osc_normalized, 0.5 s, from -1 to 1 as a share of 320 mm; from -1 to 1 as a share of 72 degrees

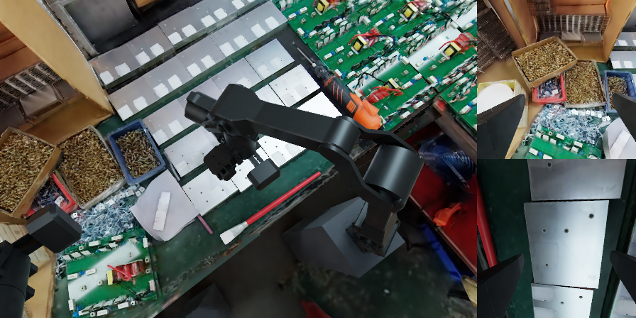R 292 -123 53, -15 -3 -99, 99 4 -15, 86. L 355 267 272, 75 2 -66, 2 -100 -1, 86. Camera 145 -3 747, 22 -15 -96, -56 -83 0

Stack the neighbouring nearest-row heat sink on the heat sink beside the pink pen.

[-0.012, -0.006, -0.045, 0.002, -0.007, 0.003, -1.00, 0.000, 0.000, 0.000, 0.000, 0.000, 0.000, -1.00]
